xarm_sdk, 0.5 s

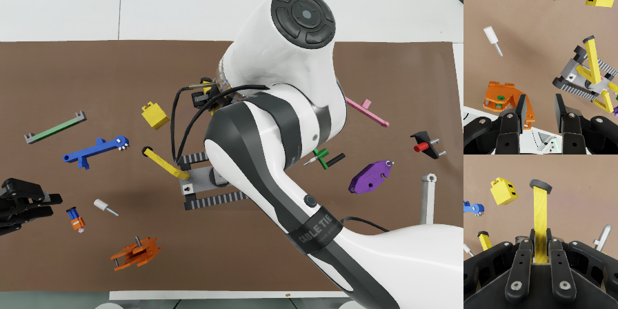R 639 38 213, 7 33 -94, 24 -92 -31, 17. L 418 355 274, 3 -39 -92, 65 -69 32, 34. Camera 462 0 748, 11 0 -99, 0 -100 0
right.set_servo_cartesian([639.3, 38.2, 213.5, -162.0, -8.0, 12.0])
right.set_gripper_position(162)
left.set_servo_cartesian([418.2, 355.2, 274.1, 161.0, 13.7, 38.6])
left.set_gripper_position(334)

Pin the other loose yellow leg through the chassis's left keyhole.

right.set_servo_cartesian([572.8, 24.2, 267.5, -156.1, 8.5, -9.0])
right.set_gripper_position(1)
left.set_servo_cartesian([429.6, 325.7, 293.0, 155.0, 5.8, 13.3])
left.set_gripper_position(335)
